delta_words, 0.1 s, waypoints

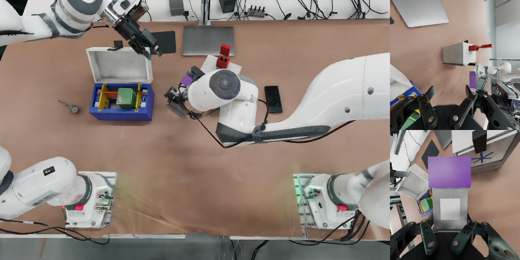R -81 682 320, -41 88 25, 77 48 -42, 79. L -173 646 525, 60 72 -34, 65 -69 -33, 82. Camera 933, -2 95 31, 100 2 0

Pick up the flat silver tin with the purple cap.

R left 29 up 1 away 30 tipaway 2 ccw 2 tipleft 4 close 41 L right 6 up 6 near 4 tipaway 1 cw 1 tipright 1 open 1
